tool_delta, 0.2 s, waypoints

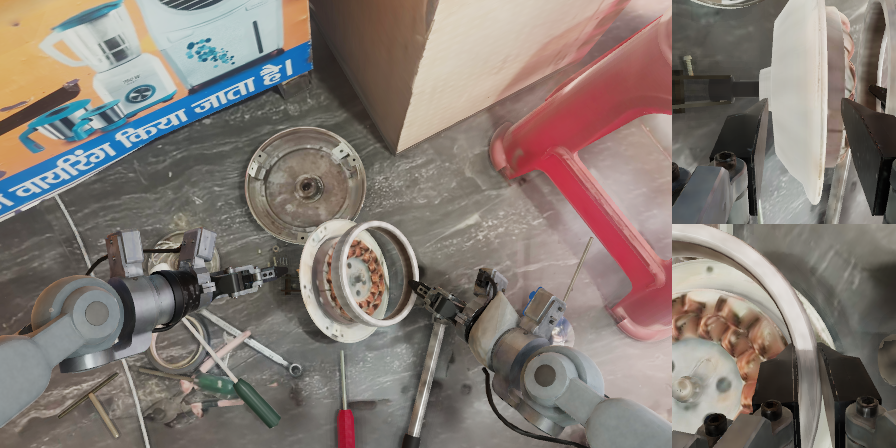R 121 1027 133, -52 70 50, 68 69 -25, 11. L -93 944 140, 68 68 27, 70 -71 1, 34. Camera 1104, 0 98 22, 100 0 0

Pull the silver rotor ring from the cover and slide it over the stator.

R497500500500499500489 L500505501499500500501
